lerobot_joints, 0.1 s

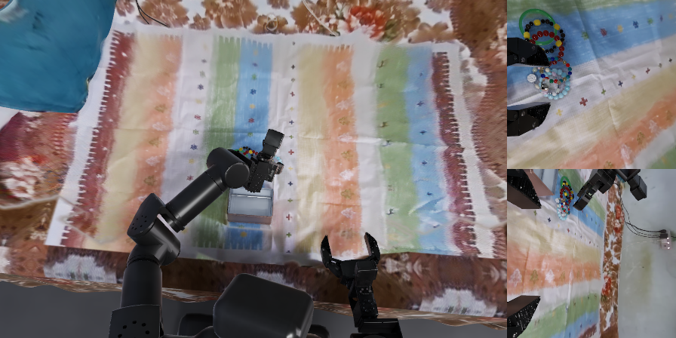R joints 45 -11 -6 -148 -10 25 3, 372 -227 198, 94 14 -30, 16 -99 3, 82. L joints -60 14 -58 -70 86 54 45, 602 -2 108, 53 -17 -83, -32 -95 -1, 20. Camera 54 33 1357, 38 1 -92, 8 -100 2
{"right_j1.pos": 44.8, "right_j2.pos": -10.6, "right_j3.pos": -6.2, "right_j4.pos": -147.8, "right_j5.pos": -9.8, "right_j6.pos": 24.8, "right_j7.pos": 3.4, "right_grip.pos": 100, "left_j1.pos": -59.6, "left_j2.pos": 14.0, "left_j3.pos": -57.8, "left_j4.pos": -70.1, "left_j5.pos": 86.1, "left_j6.pos": 53.7, "left_j7.pos": 45.4, "left_grip.pos": 24}

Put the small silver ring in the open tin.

{"right_j1.pos": 44.8, "right_j2.pos": -10.6, "right_j3.pos": -6.2, "right_j4.pos": -147.8, "right_j5.pos": -9.8, "right_j6.pos": 24.8, "right_j7.pos": 3.4, "right_grip.pos": 100, "left_j1.pos": -59.1, "left_j2.pos": 14.5, "left_j3.pos": -56.8, "left_j4.pos": -71.6, "left_j5.pos": 87.2, "left_j6.pos": 54.1, "left_j7.pos": 46.6, "left_grip.pos": 0}
